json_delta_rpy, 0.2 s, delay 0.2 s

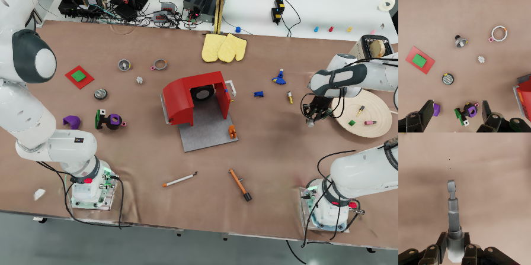R 336 -481 80, -31 3 -95, -10 -100 0, 24. L 547 496 477, -7 4 -100, -3 -100 -4, 67. Camera -283 28 1110, 44 3 -90, 9 -100 1

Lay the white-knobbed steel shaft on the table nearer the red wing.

{"right": {"position": {"x": 4.2, "y": 6.9, "z": -0.8}, "rotation": {"roll": 0.1, "pitch": 0.1, "yaw": 4.0}, "grip": 0.00}, "left": {"position": {"x": -13.6, "y": -1.3, "z": -12.5}, "rotation": {"roll": 1.3, "pitch": 2.1, "yaw": -3.3}, "grip": 0.66}}
